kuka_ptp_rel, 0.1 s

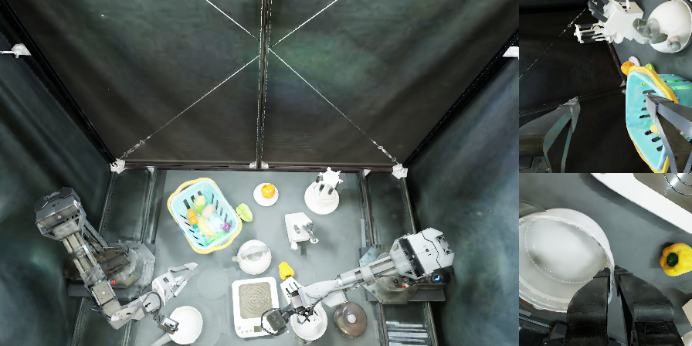R joints 18 5 19 1 66 -16, -113 -136 106, 0 -2 -100, 82 57 -1, 2. L joints -58 -22 49 72 85 -25, -42 192 258, 55 -77 -31, -17 26 -95, 67. Camera -225 18 1247, 45 -2 -89, 1 -100 2

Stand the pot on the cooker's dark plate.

R: PTP_REL {A1 -1.56, A2 2.88, A3 -4.36, A4 0.21, A5 1.46, A6 -3.06}
R: GRIP(0.0)
L: GRIP(67.0)
